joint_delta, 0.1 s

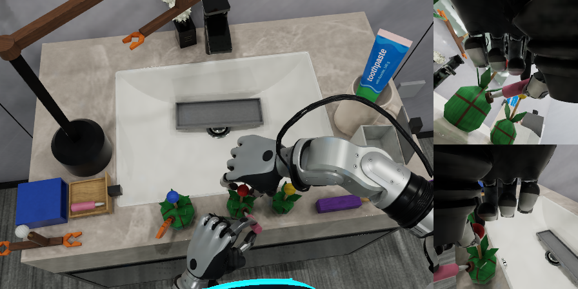R joints -56 -54 43 -11 -19 -20 44, 267 -29 102, -8 4 -100, -43 -90 0, 18, tips -8 -82 147, -10 -115 145, 6 -80 107, 19 -83 99, 33 -86 91. L joints 6 11 -24 7 67 -37 44, 212 -44 72, 37 -91 -15, 60 11 80, 13, tips -4 81 144, -7 110 143, 7 78 106, 19 80 98, 33 85 91. Camera 76 30 669, 44 -4 -90, -8 -100 0

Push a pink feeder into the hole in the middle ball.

R500500500500500500500483t500500500 L490500502518497496509487t500500500
